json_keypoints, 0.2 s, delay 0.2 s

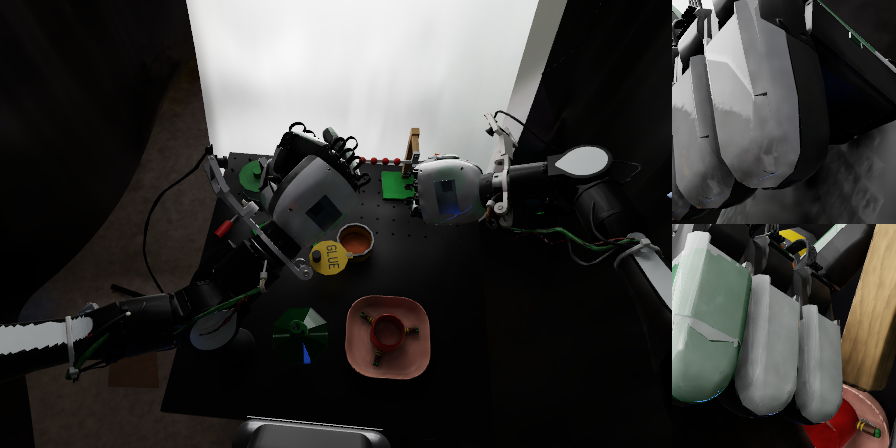R 578 -162 110, 22 0 -98, 8 -100 2, 17, tips 39 93 68, 39 50 73, 24 75 5, 40 72 -8, 55 71 -20. L 517 50 273, 88 7 -47, 32 -82 47, 64, tips 15 -117 83, 16 -27 86, 14 -73 18, 31 -74 7, 48 -74 -3. Camera 138 -16 740, 51 3 -86, 7 -100 1
{"right": {"points": [551.6, -162.3, 227.1, 576.7, -144.2, 109.7, 579.4, -180.7, 110.4], "thumb": [38.9, 92.6, 68.4], "index": [39.4, 50.5, 73.0], "middle": [24.1, 74.7, 5.4], "ring": [39.9, 72.2, -7.8], "little": [55.2, 70.5, -19.6]}, "left": {"points": [411.4, 42.2, 329.1, 530.4, 15.8, 293.0, 503.8, 85.1, 253.0], "thumb": [15.3, -116.9, 82.6], "index": [15.8, -27.3, 85.8], "middle": [14.3, -73.2, 17.7], "ring": [30.8, -73.5, 7.3], "little": [47.8, -73.7, -2.9]}}

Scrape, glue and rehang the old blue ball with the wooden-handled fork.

{"right": {"points": [550.7, -162.2, 213.0, 576.3, -152.9, 95.7, 577.7, -172.9, 96.1], "thumb": [39.0, 92.5, 68.3], "index": [39.4, 50.4, 73.0]}, "left": {"points": [411.4, 42.0, 329.3, 531.2, 13.5, 294.1, 502.9, 87.2, 251.8], "thumb": [15.3, -116.7, 82.6]}}
